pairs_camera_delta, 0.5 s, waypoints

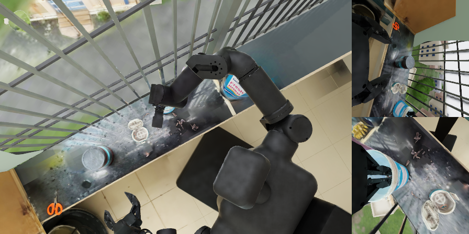R -59 -81 1359, 2 -2 100, -99 -17 1, 7. L -258 350 1149, -57 -52 64, 73 -67 10, 103. Camera 1407, 0 -9 -100

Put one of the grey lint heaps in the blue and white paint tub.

R: position x=+1 y=+4 z=+11 rotation rx=-0.3 ry=-0.4 rz=+0.1 grip=+15
